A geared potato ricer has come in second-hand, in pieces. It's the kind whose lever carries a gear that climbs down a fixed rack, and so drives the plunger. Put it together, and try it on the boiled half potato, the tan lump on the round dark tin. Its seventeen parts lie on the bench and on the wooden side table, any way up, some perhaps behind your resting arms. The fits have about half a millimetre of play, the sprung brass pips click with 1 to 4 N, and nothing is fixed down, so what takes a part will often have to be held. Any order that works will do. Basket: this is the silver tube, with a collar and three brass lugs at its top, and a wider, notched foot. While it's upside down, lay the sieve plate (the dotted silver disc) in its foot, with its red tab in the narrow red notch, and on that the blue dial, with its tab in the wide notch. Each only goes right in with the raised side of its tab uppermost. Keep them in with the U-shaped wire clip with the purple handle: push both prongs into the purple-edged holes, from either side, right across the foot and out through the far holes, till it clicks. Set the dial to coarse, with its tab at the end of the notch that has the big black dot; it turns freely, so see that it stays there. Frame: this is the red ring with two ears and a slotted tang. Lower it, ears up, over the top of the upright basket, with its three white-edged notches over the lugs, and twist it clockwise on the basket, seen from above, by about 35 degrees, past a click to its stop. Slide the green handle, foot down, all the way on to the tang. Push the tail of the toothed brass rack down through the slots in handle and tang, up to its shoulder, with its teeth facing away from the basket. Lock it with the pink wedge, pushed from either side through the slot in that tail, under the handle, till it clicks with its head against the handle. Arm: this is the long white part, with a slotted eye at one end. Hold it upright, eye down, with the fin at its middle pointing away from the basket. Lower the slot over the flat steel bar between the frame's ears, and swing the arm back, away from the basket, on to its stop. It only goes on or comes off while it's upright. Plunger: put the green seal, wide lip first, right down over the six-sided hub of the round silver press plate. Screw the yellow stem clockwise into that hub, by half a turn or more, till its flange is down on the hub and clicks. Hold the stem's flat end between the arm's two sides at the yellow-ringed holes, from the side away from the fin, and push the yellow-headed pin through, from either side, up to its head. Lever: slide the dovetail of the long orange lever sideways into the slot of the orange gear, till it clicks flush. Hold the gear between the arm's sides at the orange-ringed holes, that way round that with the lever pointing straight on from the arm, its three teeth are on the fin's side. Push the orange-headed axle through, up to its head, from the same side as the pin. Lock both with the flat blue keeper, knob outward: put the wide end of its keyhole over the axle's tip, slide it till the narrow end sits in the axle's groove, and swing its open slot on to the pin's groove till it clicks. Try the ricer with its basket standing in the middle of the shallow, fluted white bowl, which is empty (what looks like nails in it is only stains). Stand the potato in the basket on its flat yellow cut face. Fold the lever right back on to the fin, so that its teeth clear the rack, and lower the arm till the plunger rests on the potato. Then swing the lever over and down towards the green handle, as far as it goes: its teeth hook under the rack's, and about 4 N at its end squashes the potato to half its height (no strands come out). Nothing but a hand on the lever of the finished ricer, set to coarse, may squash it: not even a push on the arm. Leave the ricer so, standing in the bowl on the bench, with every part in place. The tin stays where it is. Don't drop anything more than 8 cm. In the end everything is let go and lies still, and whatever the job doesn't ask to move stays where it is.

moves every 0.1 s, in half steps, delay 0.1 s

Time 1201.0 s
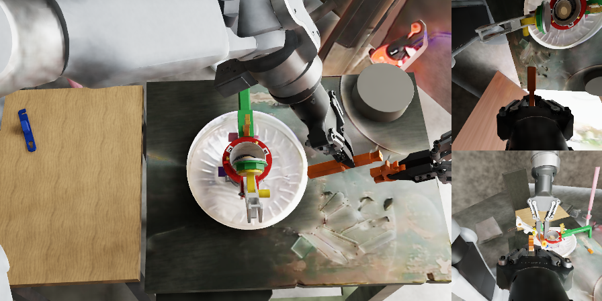C564 R556675324415553499512521597012e638583255 L546686331552582477512520597012e441577304

L497494492
L497494492
L497494492e484506500
L495494493e482506500
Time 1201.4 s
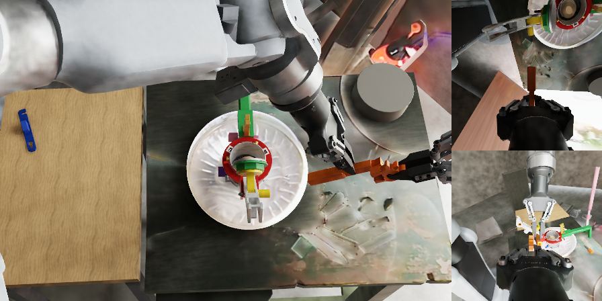C564 R556675325415553499512521597012e638583255 L546686329552582477512519597012e440577303

L497498494
hold
L498500504
L498498504
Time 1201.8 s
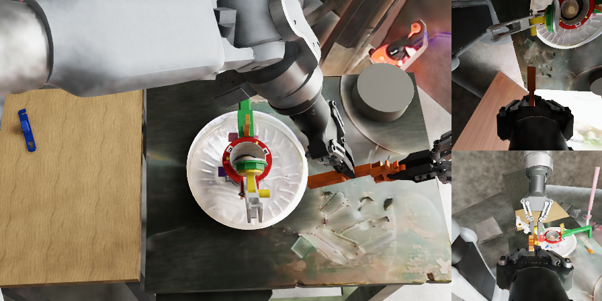C564 R556675325415553499512521597012e638583255 L546685328552582477512519597012e439577303

L496498504
L496498504
L496498504
L496500504
L497500506
L498498504
L498498504
L498500504
L498498504
L498498504
L498498504502500502490
L496496504504502504490
L496494502505502505490
L498494500505502505490
L498496500
hold
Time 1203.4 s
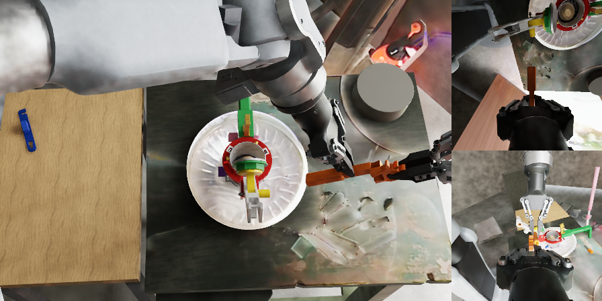C564 R556675325415553499512521597012e638583255 L545685328549584478513517598012e439576302

hold
L498498504
L498498504
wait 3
L502500502502500500490
L502500498
L499500494
